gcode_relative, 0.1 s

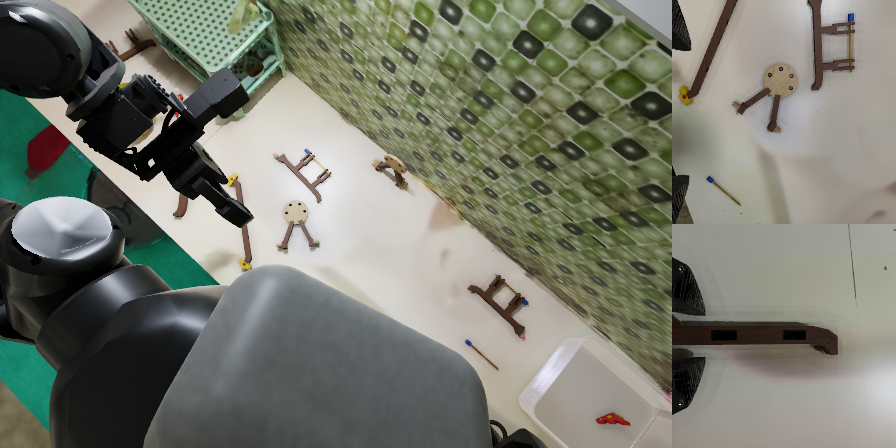R 129 -245 23, 2 25 -97, 100 -10 0, 33. L 148 251 241, 7 -34 -94, -17 -93 33, 92. Camera 160 37 851, 11 10 -99, 67 -74 0

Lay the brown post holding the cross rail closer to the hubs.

T1 G91 G1 X0.2 Y0.2 Z-2.6 A0.0 B0.0 C0.0 S31.9
